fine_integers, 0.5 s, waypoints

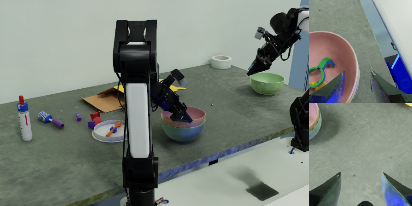R 232 -275 201, 50 41 -76, 65 -76 1, 47. L 191 29 112, -14 -71 -69, -96 26 -6, 31. Camera -640 667 592, 78 -49 -38, -53 -85 0
23209,-27475,20061,-25817,-9517,-9500,4724,19079,2859,11173,14626,-19593,7019,3100

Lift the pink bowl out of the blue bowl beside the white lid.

23194,-27465,20063,-25820,-9508,-9496,4846,18777,837,9122,14680,-19389,7146,0
